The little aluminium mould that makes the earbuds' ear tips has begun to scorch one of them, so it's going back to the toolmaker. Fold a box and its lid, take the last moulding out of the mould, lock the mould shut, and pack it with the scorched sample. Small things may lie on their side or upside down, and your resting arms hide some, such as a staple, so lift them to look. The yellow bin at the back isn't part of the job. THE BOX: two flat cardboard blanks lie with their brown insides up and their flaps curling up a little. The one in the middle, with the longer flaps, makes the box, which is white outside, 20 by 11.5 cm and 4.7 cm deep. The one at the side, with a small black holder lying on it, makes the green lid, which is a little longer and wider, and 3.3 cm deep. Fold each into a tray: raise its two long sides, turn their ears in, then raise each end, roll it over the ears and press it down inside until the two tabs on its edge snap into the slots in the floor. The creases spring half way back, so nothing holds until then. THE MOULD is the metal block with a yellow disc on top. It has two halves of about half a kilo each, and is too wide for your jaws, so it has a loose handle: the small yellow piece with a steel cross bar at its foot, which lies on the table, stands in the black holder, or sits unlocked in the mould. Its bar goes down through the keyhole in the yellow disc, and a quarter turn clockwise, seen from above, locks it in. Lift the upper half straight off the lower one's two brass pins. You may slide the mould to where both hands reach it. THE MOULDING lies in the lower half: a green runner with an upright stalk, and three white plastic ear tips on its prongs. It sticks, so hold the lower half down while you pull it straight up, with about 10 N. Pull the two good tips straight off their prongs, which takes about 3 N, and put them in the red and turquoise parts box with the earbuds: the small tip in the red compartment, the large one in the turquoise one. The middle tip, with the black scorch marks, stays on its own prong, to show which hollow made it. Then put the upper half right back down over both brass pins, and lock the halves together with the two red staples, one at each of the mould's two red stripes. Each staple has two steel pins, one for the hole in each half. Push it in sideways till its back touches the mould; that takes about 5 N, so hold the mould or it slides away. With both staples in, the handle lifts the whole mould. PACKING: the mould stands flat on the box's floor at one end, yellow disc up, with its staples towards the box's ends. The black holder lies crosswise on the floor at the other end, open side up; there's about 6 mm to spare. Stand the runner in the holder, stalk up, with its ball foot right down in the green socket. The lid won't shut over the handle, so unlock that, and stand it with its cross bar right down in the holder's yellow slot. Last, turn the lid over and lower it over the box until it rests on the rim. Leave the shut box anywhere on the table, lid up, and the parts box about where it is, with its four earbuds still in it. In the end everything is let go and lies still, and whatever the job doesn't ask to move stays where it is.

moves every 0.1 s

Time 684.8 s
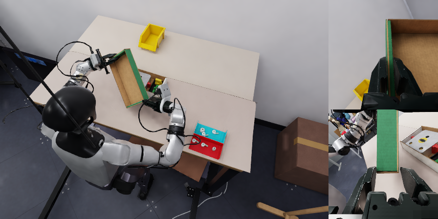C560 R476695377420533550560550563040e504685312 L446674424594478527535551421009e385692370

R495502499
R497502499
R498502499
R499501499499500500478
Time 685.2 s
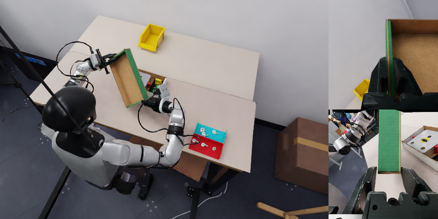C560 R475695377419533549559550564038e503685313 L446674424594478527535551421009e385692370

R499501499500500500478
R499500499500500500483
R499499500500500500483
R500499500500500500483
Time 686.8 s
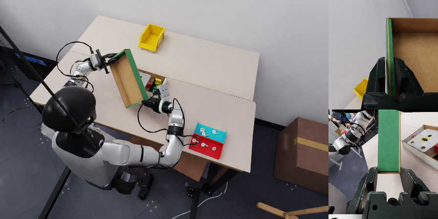C560 R475696377419533549559550563035e503685312 L446675424594479527535551421012e385692370

L501498499
L501498499500500499511
L501498499500500499511
L501499500500500499507
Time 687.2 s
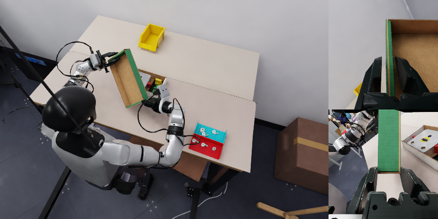C560 R475696377419533549559550563035e503685312 L447674424594478527535551422022e385692370

hold
hold
hold
hold
L487492489
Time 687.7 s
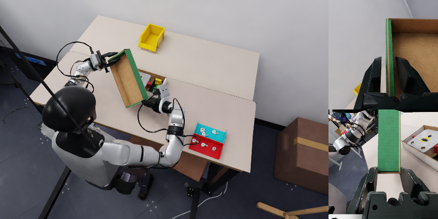C560 R475695377419533549559550563035e503685312 L446674424594478527535551421023e384692370

L474485478
L459480486
L453476500
R503488509509501488490 L466484507499500499515
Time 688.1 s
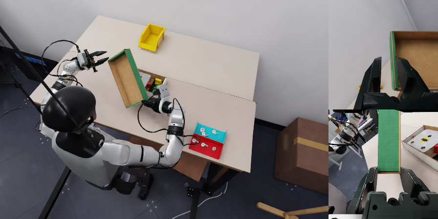C560 R475695377420534550560548564035e504684313 L433668420594478527534551421026e375690366

R506477518518502476490 L481493504497498500515
R507471524524502467490 L495499498496498502523
R508473525526503466490 L498502498495498502516
R510480523525503465490 L498502498495498502523
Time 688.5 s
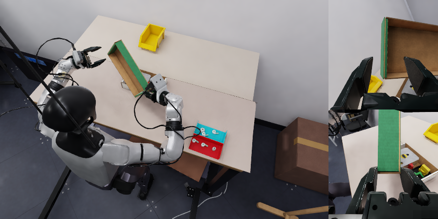C560 R478686385436544563572505569035e505680315 L431667420594480529535548420054e372688365

R510487522525503465490 L498503498495498502516
R510493521526503465490 L498509496492496504516
R510497521526503465490 L498515493488495505508
R511504519527503464490 L499523490484494507508
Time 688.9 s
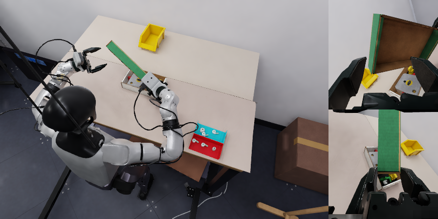C560 R481683393457544579566456561035e505679315 L431671418593488534536541416073e368687362

R512510518526504464490 L499527488482494507505
R511517516526503464490 L500533486479493508500
R510520516527502464490 L500538485477492509500
R509527513525502466490 L500541485477492510500
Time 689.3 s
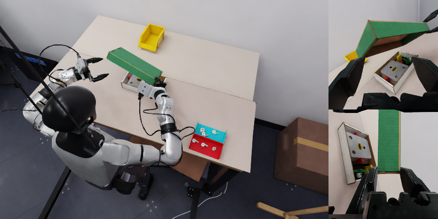C560 R485688398475533591545421541035e504682313 L431681413591504541539525411077e363685357

R512531512523502468490 L499543485477492510500e493501490
R513537510517503475490 L498544486479492509500e496505491
R511539508513501481490e489522503 L497545487480492508500
R511542507510502484490e488521506 L497546489483493508500
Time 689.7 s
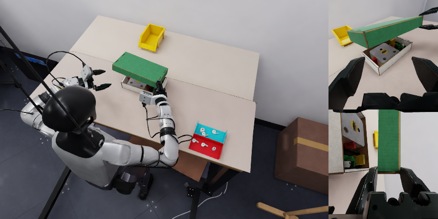C560 R489700402486515598516403517035e501689313 L431697408586525545546505411077e362686354

R511542506510502485490 L498549489484495507500
R509530503506502489490 L497534493490497505500
R503517500502500495490 L496519497495498504500
R501504500 L495508501499498503500
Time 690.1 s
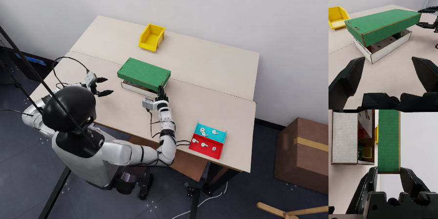C560 R491709403488510599504401511035e499693315 L432706405584533544548496412077e362688353

L496506501
L496504501
L496504501
L497503501
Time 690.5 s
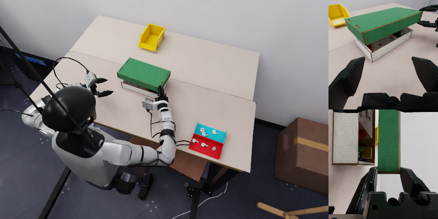C560 R491709403488510599504401510035e499693315 L431707405583534544548496413077e362688353

L498502501
L498501501
L498501501
hold
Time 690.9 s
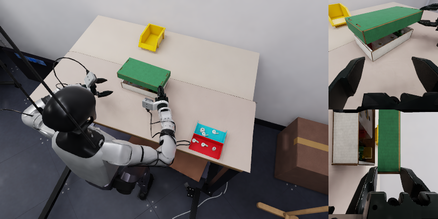C560 R491709403488510599504401510035e499693315 L431707405583535545549497413077e362688353

hold
hold
hold
R500502501500499500490
R500505502501498499490
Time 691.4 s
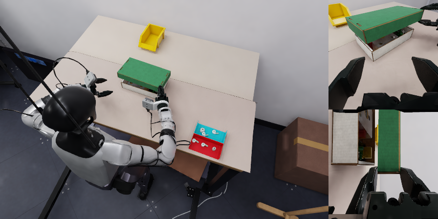C560 R492710404488509599504401510035e498693315 L430708405582535545549497413077e362688353

R499508502500496499490
R499507501500497499490
R499505500
R499502499
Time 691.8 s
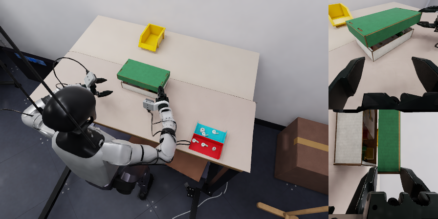C560 R491711404485509598503400510035e498693317 L430708405582535545549497413077e362688353

hold
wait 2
R500503499
R500506499
R500509500
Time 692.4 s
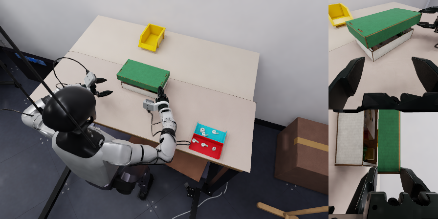C560 R491712404485509598503400509035e498694317 L430708405582535545549497413077e362688353

R500511500
R500510500
R500508500
R500505500
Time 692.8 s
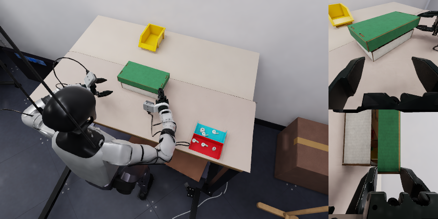C560 R491715404485509598503401510035e497694318 L430708405582535545549497413077e362688353

R500503500
hold
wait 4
R498501498
R498502496
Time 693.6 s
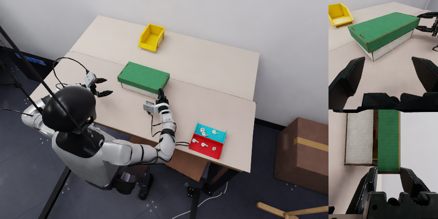C560 R491716404485509598503401510035e497695318 L430708405582535545549497413077e362688353

R497502495
R497504496
R499506498
R499509498
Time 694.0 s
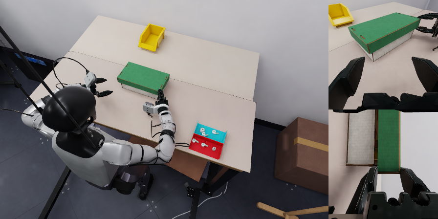C560 R491716403485508599503400509035e497695317 L430708405582535545549497413077e362688353

R499512499
R499512499
R499511499
R499506499
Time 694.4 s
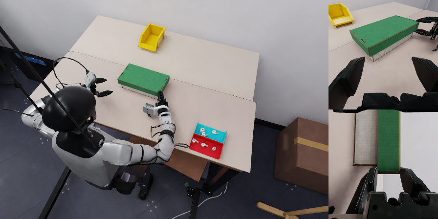C560 R491720403485508599503400509035e496696318 L430708405582535545549497413077e362688353

R499504499
R499502499
R499502499
R499502499
R499502499
R499502499
R499502499
R499502499
R499502499
R499502499
hold
R500502499
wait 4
R500501500499500500508
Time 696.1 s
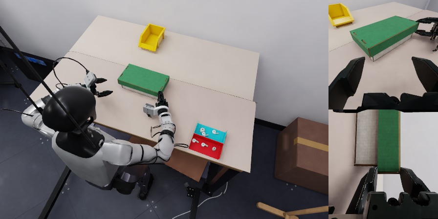C560 R491720403485508599503400509035e496696318 L430708405582535545549497413077e362688353

hold
R500501500499500500514
R501498501501500501513
R502497501502501501523
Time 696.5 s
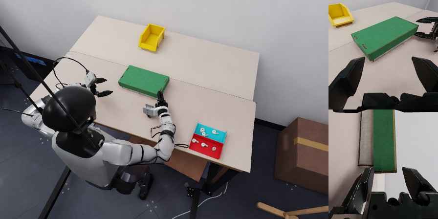C560 R490721402484511598503401511051e496696318 L430708405582535545549497413077e362688353

R502496502502501500516
R502496503502501500525
R501496502501501500517
R501496496501501500509
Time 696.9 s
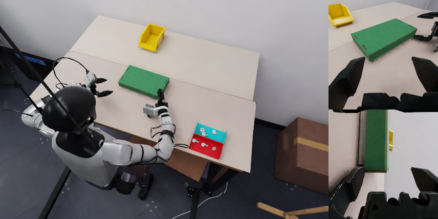C560 R491721403485510598503401510078e496696318 L430708405582535545549497413077e362688353

R503496490
R502495485
R502493484
R502484479
